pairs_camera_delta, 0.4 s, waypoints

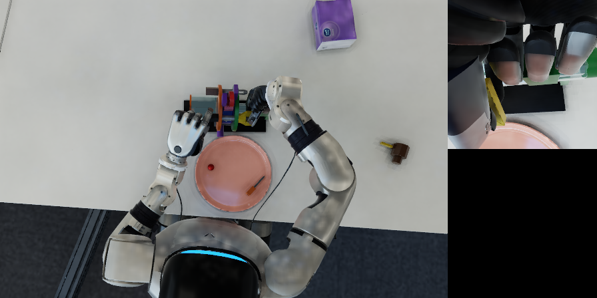R 60 -68 798, -35 78 51, 3 56 -83, 17, tips -10 -83 123, -12 -112 122, -1 -82 78, 13 -84 74, 29 -88 66. L -32 -76 787, 71 -51 49, 11 -61 -79, 23, tips 21 72 133, 19 108 131, 20 80 83, 32 82 74, 44 86 63. Camera 899, 0 -12 -99

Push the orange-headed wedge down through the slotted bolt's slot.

R: position x=+11 y=-8 z=-10 rotation rx=+0.4 ry=-0.3 rz=-0.2 grip=+4 thumb thumb_x=+0 thumb_y=-1 thumb_z=+0 index index_x=+0 index_y=+1 index_z=+0 ring ring_x=+0 ring_y=+0 ring_z=+0 | L: position x=-19 y=+10 z=-10 rotation rx=-0.7 ry=+0.0 rz=+0.0 grip=+3 thumb thumb_x=+0 thumb_y=+1 thumb_z=+0 index index_x=+0 index_y=+0 index_z=+0 middle middle_x=+0 middle_y=+0 middle_z=+0
